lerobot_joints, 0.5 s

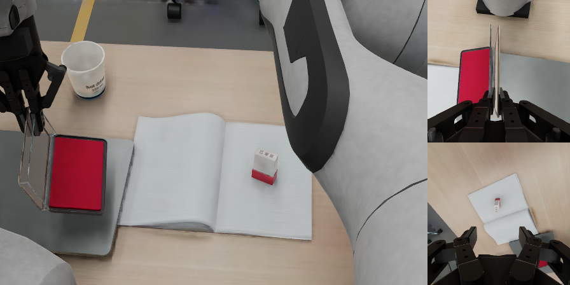R joints -12 -58 32 -164 43 117 60, 305 -101 297, 19 22 -96, -91 41 -8, 59. L joints -15 -14 26 -151 1 116 134, 308 291 172, -37 -14 -92, -16 98 -8, 6. Camera -228 -21 892, 59 6 -81, 10 -99 0
{"right_j1.pos": -11.9, "right_j2.pos": -58.5, "right_j3.pos": 31.6, "right_j4.pos": -163.8, "right_j5.pos": 42.9, "right_j6.pos": 117.2, "right_j7.pos": 59.8, "right_grip.pos": 70, "left_j1.pos": -15.2, "left_j2.pos": -13.8, "left_j3.pos": 25.6, "left_j4.pos": -151.2, "left_j5.pos": 1.5, "left_j6.pos": 116.1, "left_j7.pos": 134.3, "left_grip.pos": 7}

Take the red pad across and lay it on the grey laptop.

{"right_j1.pos": -13.1, "right_j2.pos": -59.2, "right_j3.pos": 32.5, "right_j4.pos": -163.5, "right_j5.pos": 43.4, "right_j6.pos": 116.3, "right_j7.pos": 59.1, "right_grip.pos": 70, "left_j1.pos": -14.4, "left_j2.pos": -0.4, "left_j3.pos": 27.3, "left_j4.pos": -150.8, "left_j5.pos": 4.0, "left_j6.pos": 126.3, "left_j7.pos": 145.1, "left_grip.pos": 0}
